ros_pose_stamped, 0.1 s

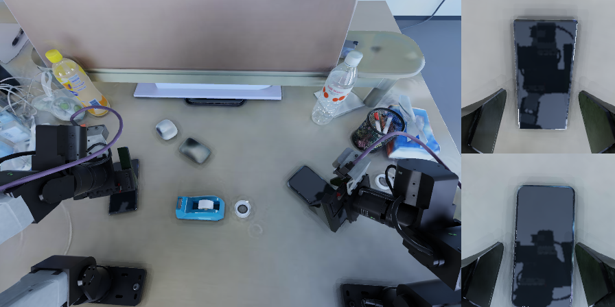R 221 -193 37, 53 61 -59, 75 -66 -2, 87. L 222 327 36, 49 12 -86, 23 -97 0, 87. Camera 55 5 554, 46 6 -89, 6 -100 -3
right_pose: {position: {x: 0.2209, y: -0.1935, z: 0.0372}, orientation: {x: -0.813, y: -0.364, z: -0.410, w: 0.193}}
right_gripper: {position: 0.0870}
left_pose: {position: {x: 0.2225, y: 0.3271, z: 0.0362}, orientation: {x: -0.958, y: -0.113, z: -0.261, w: 0.030}}
left_gripper: {position: 0.0870}

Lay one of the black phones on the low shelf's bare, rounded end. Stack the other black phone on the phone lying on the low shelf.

right_pose: {position: {x: 0.2283, y: -0.1946, z: 0.0333}, orientation: {x: -0.817, y: -0.351, z: -0.418, w: 0.184}}
left_pose: {position: {x: 0.2274, y: 0.3266, z: 0.0294}, orientation: {x: -0.958, y: -0.113, z: -0.263, w: 0.029}}
